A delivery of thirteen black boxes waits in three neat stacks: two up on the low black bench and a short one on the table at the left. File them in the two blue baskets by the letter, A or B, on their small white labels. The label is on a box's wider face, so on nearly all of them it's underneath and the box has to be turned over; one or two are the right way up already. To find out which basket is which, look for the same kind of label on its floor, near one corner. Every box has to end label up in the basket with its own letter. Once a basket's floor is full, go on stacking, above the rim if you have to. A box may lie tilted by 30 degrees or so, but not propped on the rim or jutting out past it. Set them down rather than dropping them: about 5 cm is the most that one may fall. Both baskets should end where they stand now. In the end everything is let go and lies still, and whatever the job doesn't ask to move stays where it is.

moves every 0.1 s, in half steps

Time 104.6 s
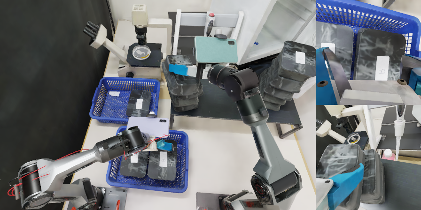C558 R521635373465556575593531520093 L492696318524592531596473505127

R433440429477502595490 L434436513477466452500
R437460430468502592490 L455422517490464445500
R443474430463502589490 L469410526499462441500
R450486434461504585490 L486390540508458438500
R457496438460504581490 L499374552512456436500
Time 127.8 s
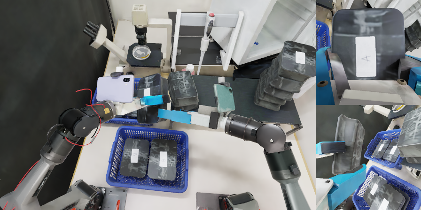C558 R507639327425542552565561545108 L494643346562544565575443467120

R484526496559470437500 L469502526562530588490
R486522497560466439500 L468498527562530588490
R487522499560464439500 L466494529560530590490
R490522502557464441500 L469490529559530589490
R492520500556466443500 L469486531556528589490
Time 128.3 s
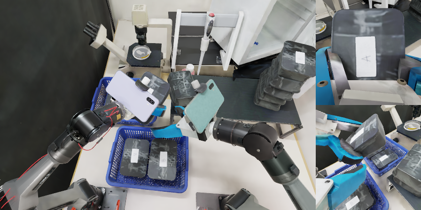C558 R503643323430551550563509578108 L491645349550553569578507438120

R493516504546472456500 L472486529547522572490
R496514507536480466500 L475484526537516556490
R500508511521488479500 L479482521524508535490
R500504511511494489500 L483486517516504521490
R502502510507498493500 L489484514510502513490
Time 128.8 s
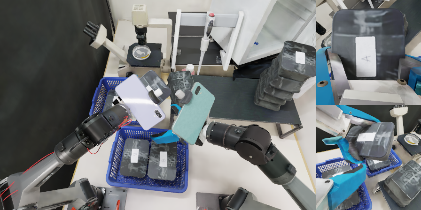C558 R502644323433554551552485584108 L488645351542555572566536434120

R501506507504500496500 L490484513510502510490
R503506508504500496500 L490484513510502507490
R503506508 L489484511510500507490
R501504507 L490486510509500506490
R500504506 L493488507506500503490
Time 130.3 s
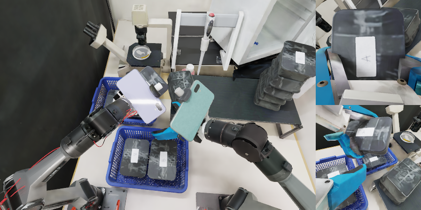C558 R504646328438555555557483581108 L485648358534558574570537439120

R558518596492546506500 L465632578450448491490
R565518608490552507500 L464642580449444489490
R569520612490554510500 L463642578452444486490
R570522614490554510500 L461640577453444485490
R573518614493552513500 L458640577456442482490
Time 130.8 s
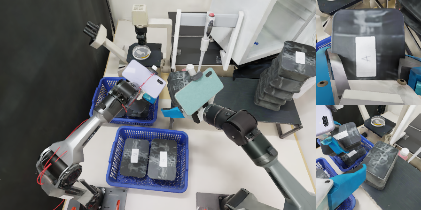C558 R517653350458558570582490557108 L477675377512578561591516462120

R573516614494552514500 L458638577459442479490
R569510607499548516500 L467632563463450481490
R565506600500544514500 L476628547466458483490
R550498577502534513500 L489594520473474488490
R539492558503526511500 L500562500480484492490
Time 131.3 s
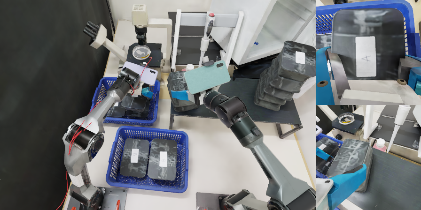C558 R529659369476559577595497531108 L471699390504588546599502487120

R524486532503516508500 L503530489489492494490
R514482517504510507500 L504512487493494496490
R509482508503506506500 L503508489494496497490
R507482507503504506500 L503508489494496497490
R507484504 L504508487494496497490
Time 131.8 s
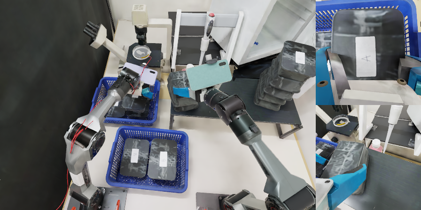C558 R530659371479558578596499527108 L471700390505589545599501487120

R506484506 L504508487494496497490
R503486503 L501508487494496497490
R501490501 L500508492
R499494499 L500506494
R499496499 L499504499
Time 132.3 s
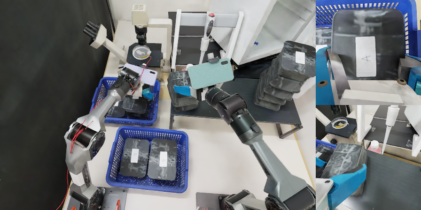C558 R532657372479557579597499526108 L472701388505590543599500489120

R499496499
hold
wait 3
R493512516500506500500 L500510500
R485526533499512501500 L503522500
R479540550499514501500 L506532500
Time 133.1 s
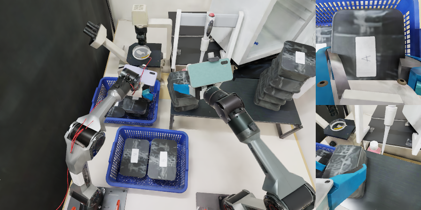C558 R531658375481557580598502521108 L472703388505590543599499490120

R477552558497512497500 L509538503
R482548550499508496500 L507534504
R486540540 L506528506
R492522526 L503516506
R493512513 L503506506
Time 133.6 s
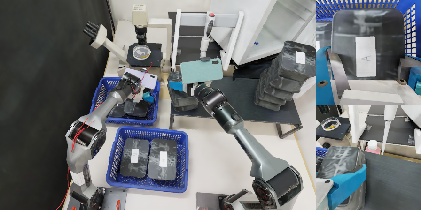C558 R528666383486558580599502516108 L472709388505591542600499491120

R494508506 L501502504
R496506504
R497508503
R497508503
R497508503
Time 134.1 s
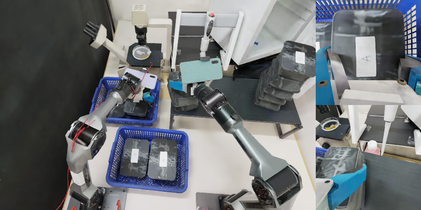C558 R528666383486557581599501516108 L472709388505590543600499490120

R499506501
R497504500
hold
hold
hold
hold
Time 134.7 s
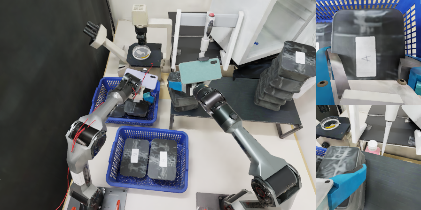C558 R528666383486558581599500516108 L472709388505590543599499490120

R500500500499500501470 L500500500500500500514
R501500499499500501470 L501500499500500500508
R500500500500500500483 L500500500500500500506
R499500499499500501486
R499500499499500501486
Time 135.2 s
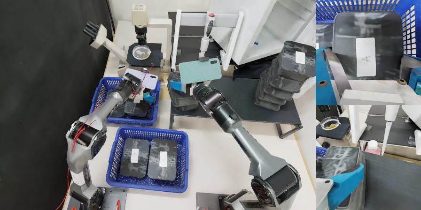C558 R527666384486558581599501516093 L473709388505590543599499490126

R500500500500500500486
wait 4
R501488499 L499488499
R501474499 L497476497
R490448470495502523490 L477432483497490489500
R478426442489502545490 L459394468498480476500
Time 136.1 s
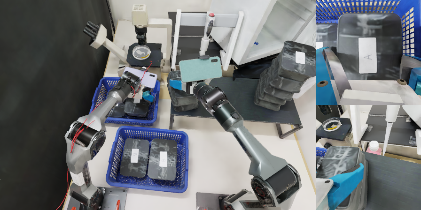C558 R526663382483559579598506516093 L471704387506590543600497492126

R464424425484504571490 L447370445498470459500
R457426421481508588490 L443366430501464448500
R454438427477510592490 L464376414502462438500
R453452431473510594490 L485388404501464431500
R453456434467510594490 L530396404499468424500
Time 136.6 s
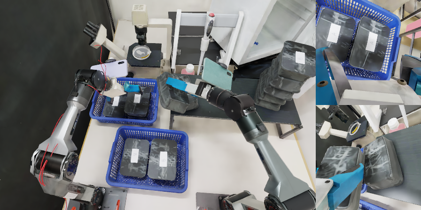C558 R518653367457555572582557505093 L462679375524584549592464515126

R453458434464508594490 L564398409499472418500
R453454434463506592490 L585398413496474415500
R453454431460504592490 L591394418496474412500
R454454430456502591490 L580386419496474412500
R455454428456500591490 L568382416495474411500
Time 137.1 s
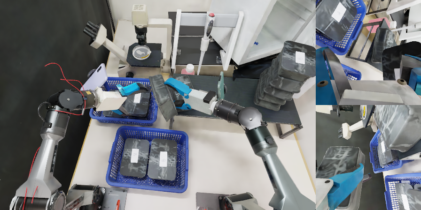C558 R508647355431538562533592480093 L475659356556562556555422531126

R464460440463498575490 L567380417495478411500
R474464452472496560490 L570380423493482412500
R486472469485496536490 L562410451495488434500
R493478482493498518490 L551438480495492456500
R496484484497498509490 L531466497498496476500
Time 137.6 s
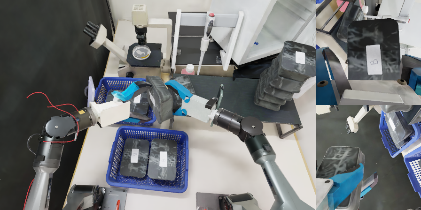C558 R503642348421523557499593463093 L488640342572531562508408537126

R497488486499498507490 L516480504497496486500
R497488486499498507490 L506486503498498490500
R497490489499498504490 L506488500499498493500
R497492489 L504490499499498493500
R497494492 L503488500500498494500
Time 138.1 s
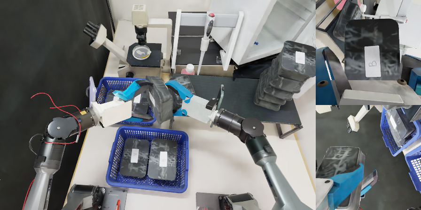C558 R503641347421521557498593463093 L490639342572529563505408538126

R499496496 L503492500
L503494500
L503496500
hold
hold
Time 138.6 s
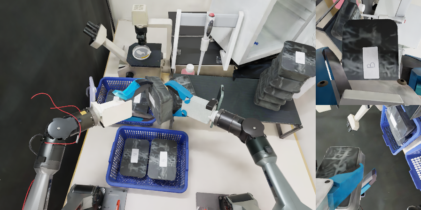C558 R503641346420521557498593462093 L490638342572528563503407538126

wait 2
L509500503499502499500
L517500505
L528502508
L534504514499500499500
L531506519
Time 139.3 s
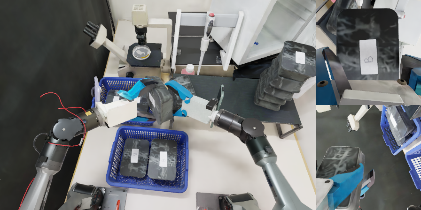C558 R503641346420521557498593462093 L495637341574526562502407537126

L531510522
L524510521
L520508520500498500500
L510504515
L504504513
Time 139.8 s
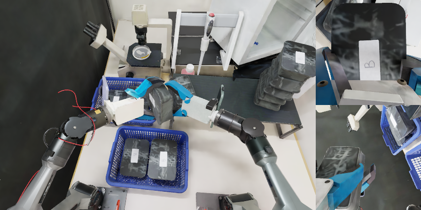C558 R503641346420521557498593462093 L500638344574526562501407538126

L502506510
L501508507
L501508507
L500506506
L499504504
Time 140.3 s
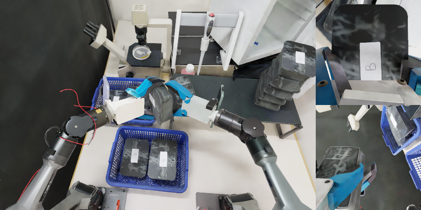C558 R503641346420521557498593462093 L500639345574527562501408539126

hold
hold
L500500500501500501475
L500498500501500501476
L500500500500500503481
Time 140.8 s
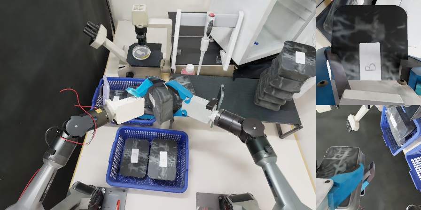C558 R503641346420521557498593463093 L500639345573527562501408539122

L500500500500500503481
L500500500501500501481
hold
hold
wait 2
R499500499499500501517
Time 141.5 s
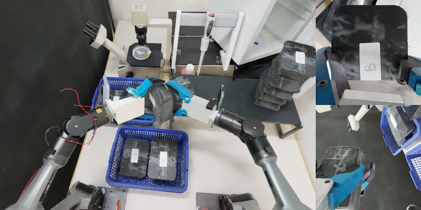C558 R503641346420521557498593462095 L500639345573527563501408539122

R499500499499500501517
R499500499500500500511
hold
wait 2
R513502501
R526504505
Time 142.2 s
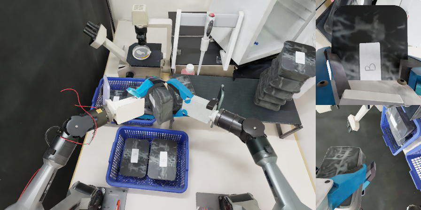C558 R504641347421521557497593462108 L500639345573527563502407538122

R539496485515494487500 L493500499504502507490
R548486468532488473500 L487500496513504515490
R533480446550480454500 L483504497530512538490
R516478432563478439500 L480504500547516558490
R502488432566476430500 L480502506559522572490
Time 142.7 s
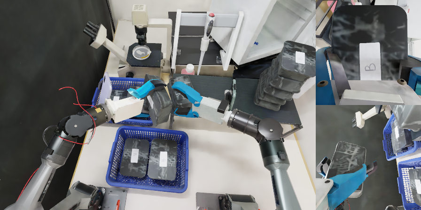C558 R511636340421524556522597490108 L498640345571531563523405521122

R499498438566476427500 L482504510563524579490
R497512449563476427500 L480506512563526581490
R494522458561474426500 L479506513563526581490
R490530470559474429500 L475506514562528583490
R489532486559474432500 L473506516560528584490
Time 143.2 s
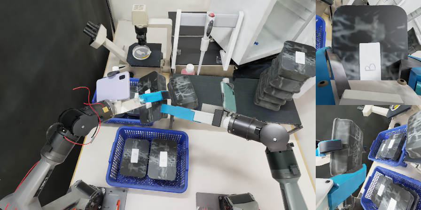C558 R508637329423537552558574533108 L495642347565540565566428479122

R487530496559472434500 L472506517559528586490
R486526500560470436500 L470504519559530586490
R487526502562468437500 L469502520557530587490
R490526504562466437500 L468498522557530590490
R493524504559466440500 L468494524556528589490
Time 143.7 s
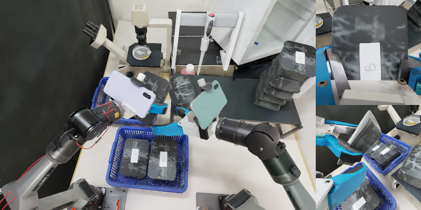C558 R503642323429549550565520573108 L492644349553551568580495441122

R494520506557466441500 L466492529555526587490
R496516510548474454500 L469490526543520570490
R497514511538480464500 L473488521533516555490
R502510513522490477500 L479488516520508534490
R502506516513496487500 L483486511513504521490
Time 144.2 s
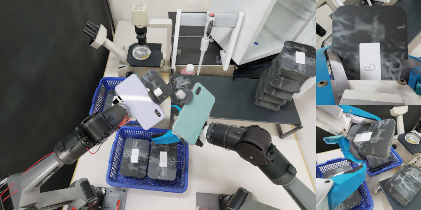C558 R502644322433554551553486584108 L489644351543554572565537434122

R503504514507498493500 L486488509509500511490
R504504513506500494500 L487488510507500507490
R503504511506498494500 L487488510507498507490
R502504510504500496500 L487488510507498507490
R502504510504500496500 L489490509506498506490
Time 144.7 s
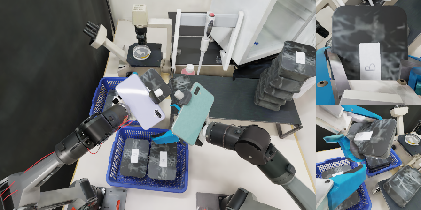C558 R502644323433554551552484584108 L488643352541553574564540435122

R503502508 L493494504
R501500507
hold
hold
hold
